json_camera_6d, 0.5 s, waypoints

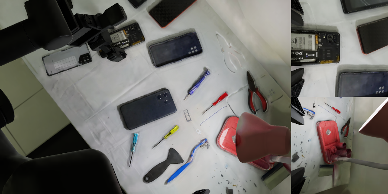R 210 279 862, 57 -53 63, 73 67 -9, 82. L -85 -191 1062, 43 -5 90, 40 91 -13, 82. Camera 1022, 0 -15 -99
{"right": {"position": [0.210, 0.279, 0.862], "rotation": [0.376, -0.517, -0.769, 0.734, 0.673, -0.094], "gripper": 0.082}, "left": {"position": [-0.085, -0.191, 1.062], "rotation": [0.812, -0.414, -0.412, 0.396, 0.909, -0.133], "gripper": 0.082}}

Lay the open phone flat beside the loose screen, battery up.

{"right": {"position": [0.210, 0.279, 0.862], "rotation": [0.376, -0.517, -0.769, 0.734, 0.673, -0.094], "gripper": 0.082}, "left": {"position": [-0.084, -0.191, 1.062], "rotation": [0.815, -0.418, -0.402, 0.396, 0.907, -0.139], "gripper": 0.057}}
